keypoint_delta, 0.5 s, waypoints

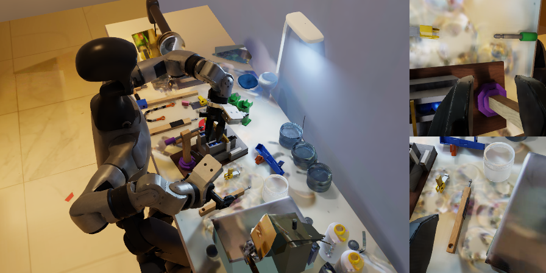R 35 795 546, 57 60 56, 69 2 -72, 81. L 26 882 776, -15 83 -53, -82 -41 -41, 27. Camera 1028, 0 75 67, 100 0 0

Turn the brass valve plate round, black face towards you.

R500500500 L506475515538558622534520628
